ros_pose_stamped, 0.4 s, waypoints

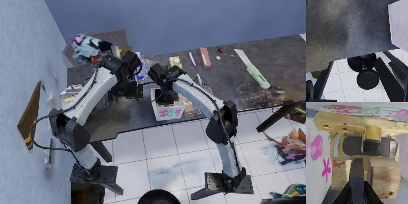R 327 -3 136, 13 3 -99, 17 -98 0, 14. L 288 164 220, 11 -6 -99, 11 -99 7, 98. Camera -142 26 927, 51 3 -86, 7 -100 0
right_pose: {position: {x: 0.3273, y: -0.0031, z: 0.1364}, orientation: {x: -0.994, y: -0.087, z: -0.069, w: 0.008}}
right_gripper: {position: 0.0138}
left_pose: {position: {x: 0.2882, y: 0.1637, z: 0.2199}, orientation: {x: 0.996, y: 0.059, z: 0.053, w: 0.031}}
left_gripper: {position: 0.0978}

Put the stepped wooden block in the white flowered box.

right_pose: {position: {x: 0.3250, y: -0.0056, z: 0.1347}, orientation: {x: -0.994, y: -0.087, z: -0.069, w: 0.008}}
right_gripper: {position: 0.0000}
left_gripper: {position: 0.0982}
